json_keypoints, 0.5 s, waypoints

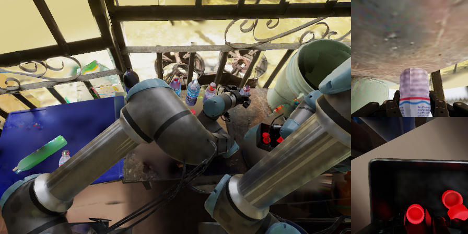R 391 -543 33, -4 -12 -99, 36 93 -12, 35. L 622 -401 63, 53 -70 -47, 80 60 1, 46. Camera 78 8 867, 46 -6 -89, -4 -100 5
{"right": {"points": [395.9, -528.7, 152.1, 381.0, -568.2, 36.5, 400.6, -517.0, 29.6]}, "left": {"points": [557.8, -316.8, 119.6, 648.0, -381.2, 63.1, 595.4, -420.9, 62.6]}}

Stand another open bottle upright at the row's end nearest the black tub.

{"right": {"points": [395.8, -529.4, 144.0, 380.9, -568.6, 28.3, 400.3, -517.8, 21.6]}, "left": {"points": [558.3, -315.7, 106.2, 632.5, -392.1, 49.5, 612.1, -407.5, 49.3]}}
